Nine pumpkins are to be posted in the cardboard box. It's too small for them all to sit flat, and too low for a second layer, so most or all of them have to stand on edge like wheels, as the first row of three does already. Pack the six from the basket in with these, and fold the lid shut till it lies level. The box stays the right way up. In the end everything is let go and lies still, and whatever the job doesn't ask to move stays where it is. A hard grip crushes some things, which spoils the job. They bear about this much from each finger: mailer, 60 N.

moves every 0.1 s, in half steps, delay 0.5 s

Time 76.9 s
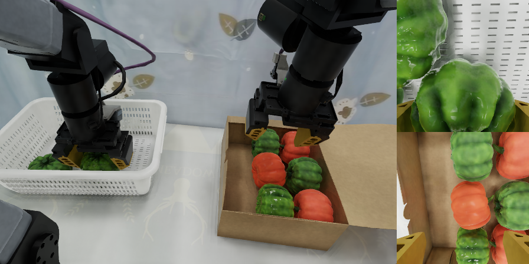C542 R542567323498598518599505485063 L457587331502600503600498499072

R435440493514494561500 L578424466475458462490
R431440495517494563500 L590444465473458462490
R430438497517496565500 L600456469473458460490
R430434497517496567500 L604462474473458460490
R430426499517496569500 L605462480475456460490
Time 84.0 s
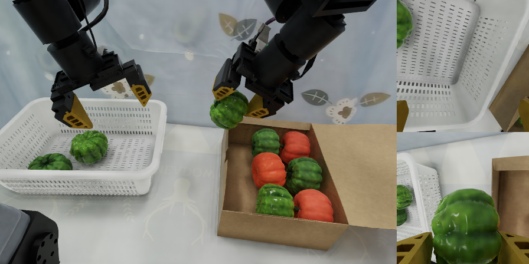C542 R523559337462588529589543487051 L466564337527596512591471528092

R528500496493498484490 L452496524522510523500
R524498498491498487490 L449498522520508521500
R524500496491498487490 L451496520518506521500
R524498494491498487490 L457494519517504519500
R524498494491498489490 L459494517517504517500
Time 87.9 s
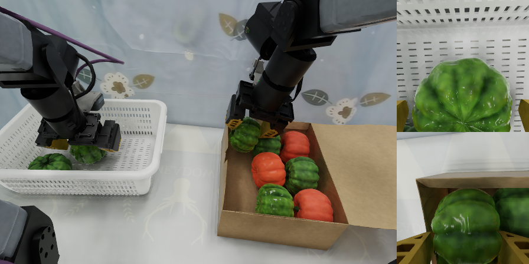C542 R534578341484597521597519484050 L445592345502595532600498497092

R500496500 L500512496496500498486
R498482500 L500510496496500498486
R498452500 L500508496496500498486
R498424500 L500504496496500498486
R500434494 L500504496496500498486
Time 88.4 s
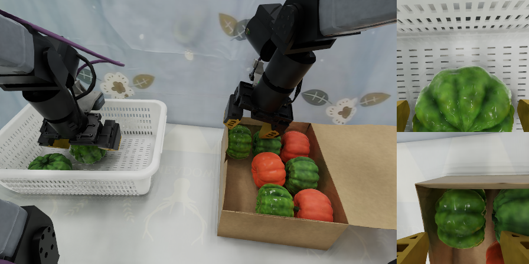C542 R534579342484596522597520484058 L445592346502594534600499497088

R496448474501498510500 L502474496496498496486
R493460452501498518500 L504444496494496496486
R486454445504496526500 L508414495494494494493
R484462451504496524500 L508418501498494494493
R480466449502496528506 L518410493497488488493
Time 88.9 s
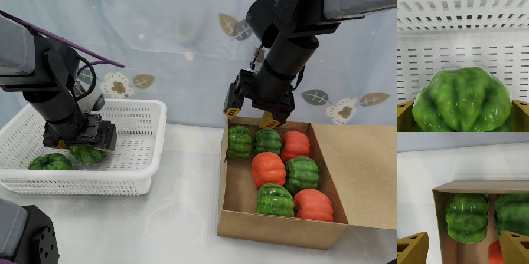C542 R533572344483596524597521485058 L445593346502594533600499497072

R476470446500496530506 L529406482491482481490
R474468442500496534500 L535398479488480477490
R467450436505496542500 L555390478486474471490
R463442432505496548500 L572394467481470465490
R461438431508496552507 L591412455477466462490
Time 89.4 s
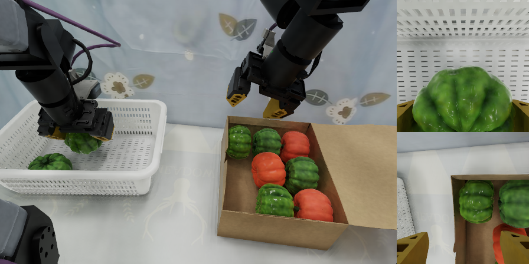C542 R533563340476593528595528487059 L444585347503595531600497500071

R457436437508496552507 L603432449475466460490
R463450453505496544500 L589452450478472468490
R461450459507496544500 L589458452480472469490
R461450459507496544500 L593458457484470469490
R465452458509496541500 L590458463488474471490
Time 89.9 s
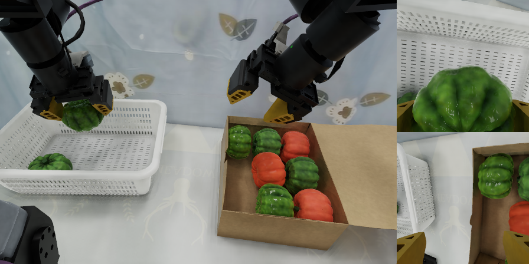C542 R529556330460587529589545491065 L449570347510596526598486516071

R470460472508496533500 L592456463488472469490
R475474486506496524500 L594454463488468469490
R477486494503496518500 L588456464488472471490
R480492495503496514500 L592456463488470469490
R482492497505496514500 L594458463488468467490
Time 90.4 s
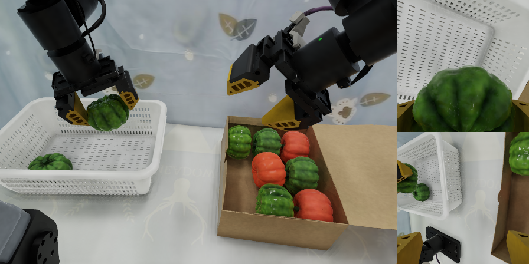C542 R525548321442576531578562493070 L464567341522596516590474534071

R484492497505496512500 L588460466490472469490
R488490497505498512500 L592462467488470467490
R490486499507498508500 L588466470488470469490
R494490498504498506500 L586468470488472469490
R496496500 L563470477492480474490
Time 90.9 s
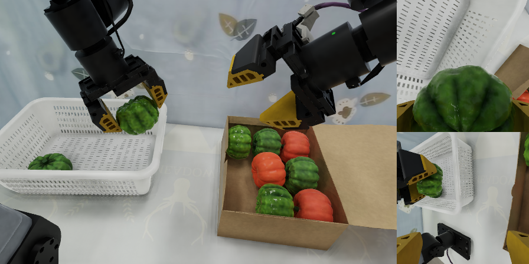C542 R524545319437571532573568493070 L479565336532594511579466551071

L553468480494482476490
L549468482496486478490
R500504498 L551468478496488478490
L547468479499490480490
L541470481501492482490
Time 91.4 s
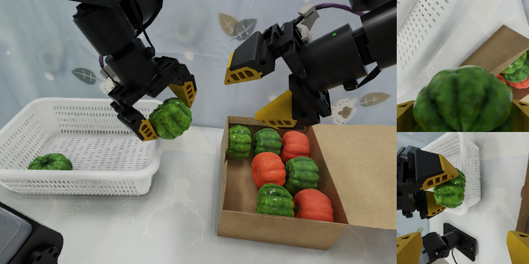C542 R522544319433567533569572495070 L493563330543590510565462566071

L537470481501494482490
L535470481501496484490
L533470482501496484490
L535470481501498484490
L527470482501498484490
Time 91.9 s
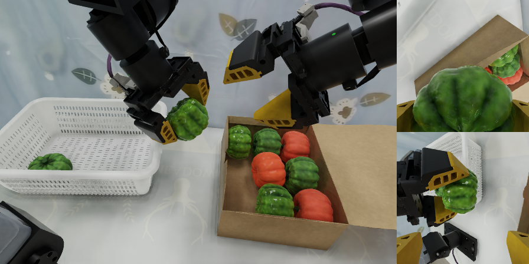C542 R522544319433566533569572496070 L500563329548587510555461574071

L521472482503500486490
L517472485503502488490
L517472483503504490490
L517472485505506490490
L515472485505506490490
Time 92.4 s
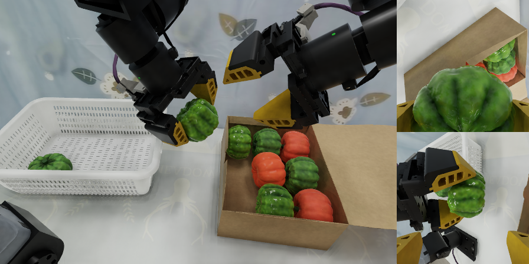C542 R522544319433566533569572496070 L504562328550586511550461577071

L513474487505504490490
L508482493504502494490
L506492496
hold
hold
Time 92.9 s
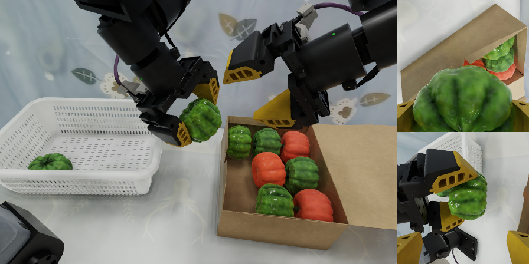C542 R522544319433566533569572496070 L505562327552585511548460578071

hold
hold
R480524507500500498506
R461544515500500498506
R448556524
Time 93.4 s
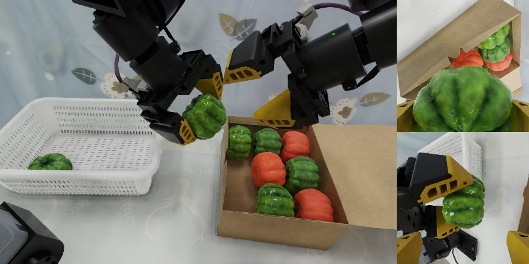C542 R522544319433566533569572496070 L507559326555583512548457576071

R451542538506504504500
R455522547512508505500
R467502544515508507500
R479502538512508505500
R488494529512506505500
R492492527512504505500
R492490523510504503493
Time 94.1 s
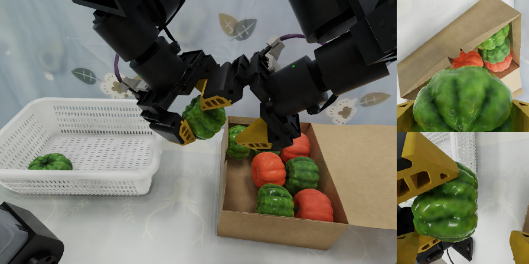C542 R515554318434570526571570494075 L507559326554583513548457576071

R493490521510502503493
R495490520508504503486
R497492518508504501486
R501496516506504502486
R505500512502504500486
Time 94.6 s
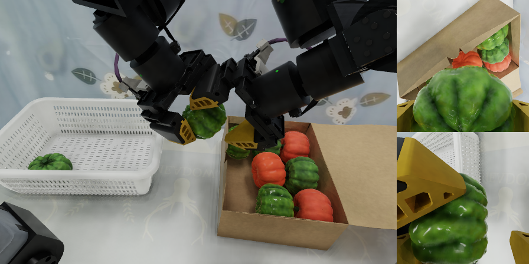C542 R512556320433569529571571494074 L507559326555583513548457576071

R507502508500504498486 L498502498498502500523
R504502506500502498486 L498502498498500500523
R504500504500502498486 L498502498498500502516
R500492500502500502493 L496504500
R509482491500498500493 L472486498498504504500
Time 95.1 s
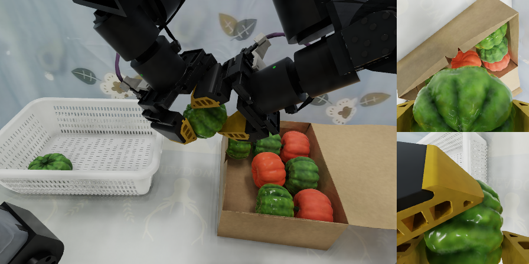C542 R510554322432566531569573497054 L507559326555582513547456576071

R519474485500496498493 L448466498500506506500
R528466478498496496490 L431448495503508508500
R523462478500494496490 L443460494502508506500
R516466473499492492490 L437486484503518512500
R514478469497490486490 L423510483503528518500
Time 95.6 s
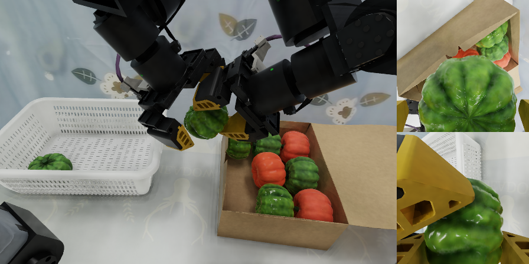C542 R511556323434568532571571495052 L507558326556582512548456576092

R516488467495490484490 L417516488505528520500
R518494467495490480490 L413518490506534522500
R520498467494490478490 L411524490506538524500
R516500469494490478490 L415526494506536524500
R514502467492488478490 L409530492506538528500
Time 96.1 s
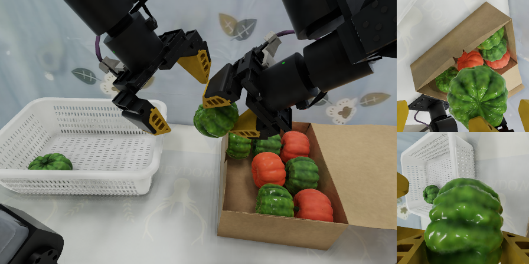C542 R515555322437571531573568491052 L497553327553584511554457573092

R514506467490488477490 L405532493506540530500
R514506469490488477490 L409530492506538530500
R514508467490488477490 L405530493506538530500
R516508465488488475490 L401530491504540530500
R516508467488488477490 L405530491502536530500
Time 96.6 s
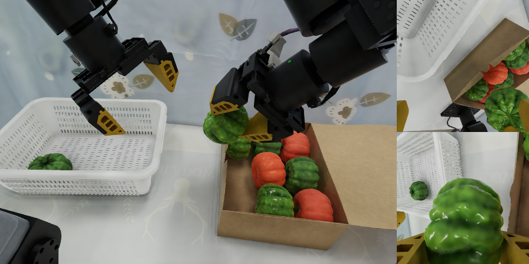C542 R519555319445579528580560489052 L482556328545589506569461561092

R516508467488488477490 L403532489500538532500
R518510465488488475490 L401534487502540532500
R518506465488488477490 L405532485500536530500
R518506465488488475490 L403536485498538530500
R520506467488490475490 L407540485496538530500
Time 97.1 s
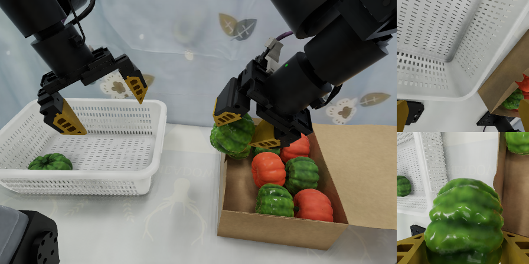C542 R521557316455586523586549488052 L467560330534594504584468543092

R518506465488490477490 L409542485496536528500
R516502471491490481490 L431534489498526522500
R516500471491492483490 L439530490497522520496
R514498473491492485490 L445528494497520520500
R512498473491490487490 L447528492497518518500
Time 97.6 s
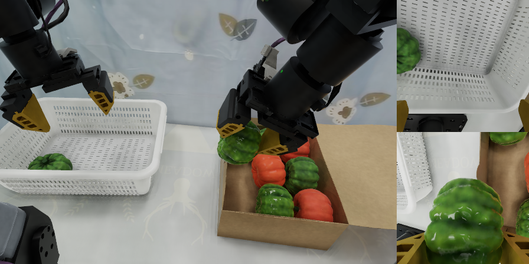C542 R524560313465592518592537488052 L451563331521598504595479523092

R510498475491492487490 L451526491497514516500
R510498475491492489490 L455524491497512514500
R508496475491490489490 L459522491495510514500
R508496475491492489490 L463522491495508512500
R508496475491492489490 L465524488495506512500
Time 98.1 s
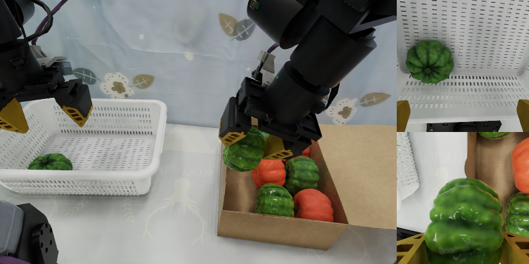C542 R526562312473595515595529488052 L441566331512599503599488508089

R508494475491492491490 L465524488495506512500
R508494477491492491490 L469522488495504510500
R506492477491492493490 L475518490495502510500
R507492479493492492490 L479516487495500508500
R505492480494492494490 L483516487492498507500
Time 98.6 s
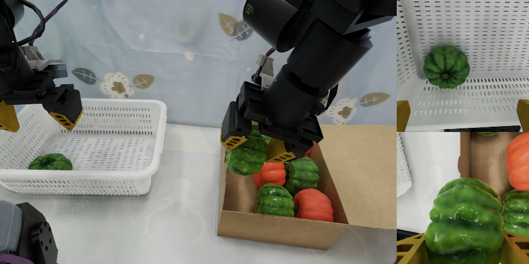C542 R527563311476596513596525488052 L436567332508600505600492500089

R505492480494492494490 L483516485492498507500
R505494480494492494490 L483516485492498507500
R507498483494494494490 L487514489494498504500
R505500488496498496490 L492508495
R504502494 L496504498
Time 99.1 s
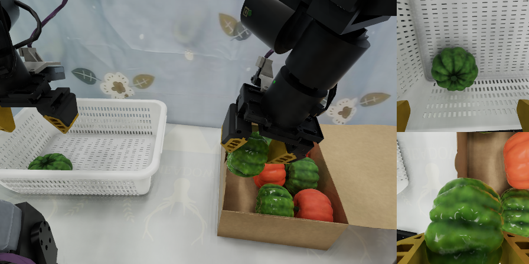C542 R527563310478597512596523488052 L434568332505600505600495497089

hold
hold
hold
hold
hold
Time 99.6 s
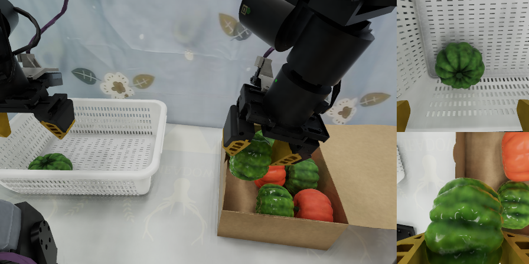C542 R528562308480598509597521491052 L432570331503600503600497498089

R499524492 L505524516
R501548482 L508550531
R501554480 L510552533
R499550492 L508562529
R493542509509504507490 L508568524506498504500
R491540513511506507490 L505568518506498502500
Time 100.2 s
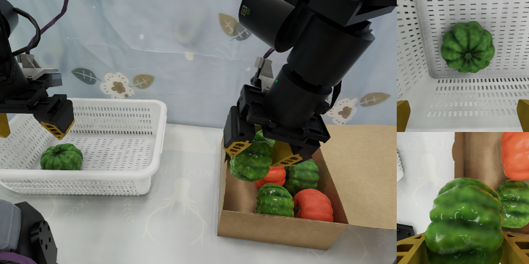C542 R528562307480598508597520491052 L432570331503600503600497498089

R491540511509506507490 L505566518506498502500
R491538511509506507490 L502556524508500503500
R493534511509504507490 L502544522508500503500
R495528510507504508490 L503534520508500503500
R497520508506504506490 L503518518506500502500
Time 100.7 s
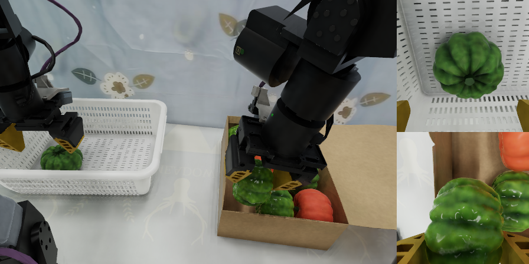C542 R529572303484599504598517492052 L432583332504600499600496498089

R497516508506504506490 L505510516
R499510508504504506514 L505504514
R500508506504504506508 L507502510
R500504506504504504500 L509500507502500500493
R506504504504504502500 L508500505502500500493
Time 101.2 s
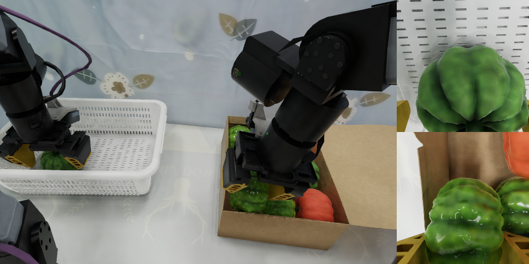C542 R529578303483598506598518492052 L432593333503600500600497498089

R506490504504504502500 L506500506500500500486
R506474504504506502500 L504500502500498500486
R504446504504504502500 L502498502500498500486
R502418506504504504500 L502496500500500500486
R504430504502504504500 L502496500500500500486
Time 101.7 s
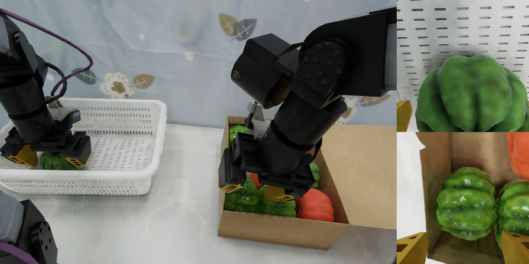C542 R528579304481598506598519492059 L432594334503600502600497498085

R506446504503506510500 L504466500500498498486
R506464502503506516500 L506436500498496496493
R501458510506506524500 L508408499498496496493
R491448519510504531506 L516390499497488490493
R484444523513502537506 L529386490495482484490
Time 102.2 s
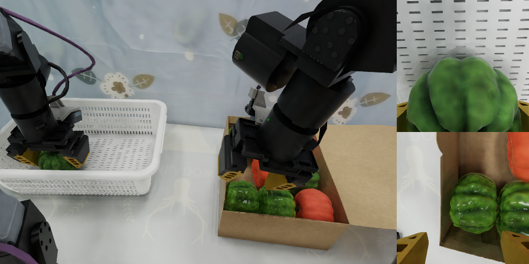C542 R527571305480597509598521493059 L433594334502600502600498499072

R480444526515502539500 L541392479488478477490
R474436530517502545500 L562394471484472469490
R469424540524502550500 L582394468483466465490
R465420545526500552506 L600412465481464463490
R463418547528500552506 L608430464481464463490
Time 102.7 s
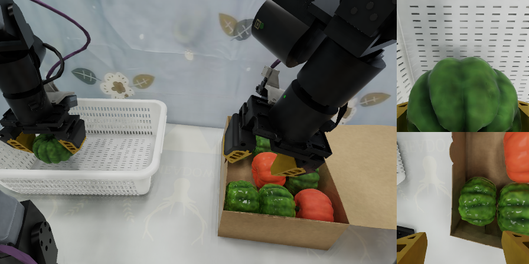C542 R528565307473595513595528490063 L432584337503600502600497502072

R465424543527498546500 L598444465484466467490
R467422542527498544500 L598450469486466469490
R469422542527500544500 L599452477490466471490
R471420542527500544500 L603456479492466471490
R474432534525500536500 L603458479492466471490
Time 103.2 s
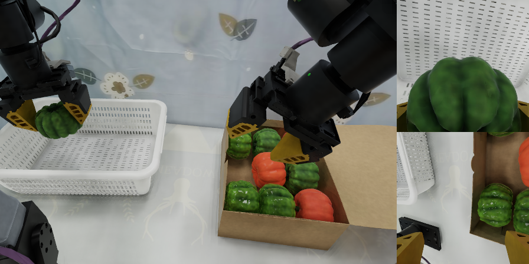C542 R527557310456588519587547487068 L442569336516599497597485519071

R480446526520500529500 L605462476490464471490
R483458519516500523500 L601468477488466471490
R487464517513500519500 L601472483488464469490
R491468515511500517500 L601472489490464469490
R491470515511500515500 L600470491494464468490
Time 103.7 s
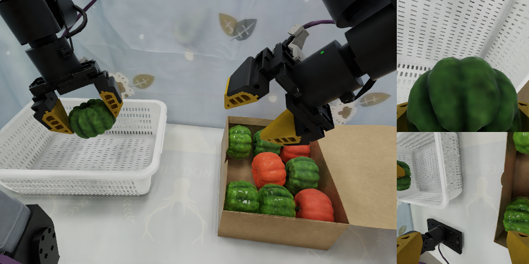C542 R524550315441576527577563491070 L460566333530595493590474536071

R493476513511500511500 L602468493494464468490
R493482509509500507500 L600466495494464468490
R496492506504500506500 L596466499494466468490
L570470501496472472490
L560470504498476474490
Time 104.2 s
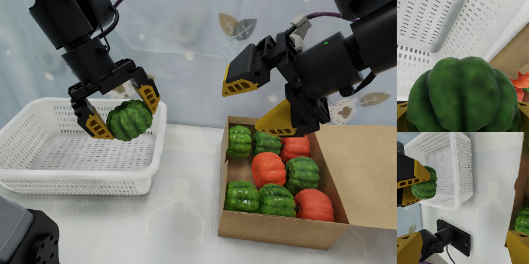C542 R522547317436571529573568493070 L478564329543590492578468553071

R502506498 L552470504498480476490
R502508498 L554470500500484478490
R502508498 L548470501503486480490
R502508498 L540470499503488480490
R502506498 L534470500503490482490
